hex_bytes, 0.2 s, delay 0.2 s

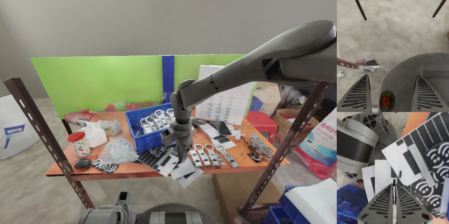R 62 552 469, 3 100 1, -40 1 92, 4. L -199 815 337, 0 91 41, 100 0 0, 119. Base. Camera 588, 0 50 86, 100 1 0

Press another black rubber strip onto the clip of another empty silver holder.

8148057F07FD813800FFF800800800800800800029800800800
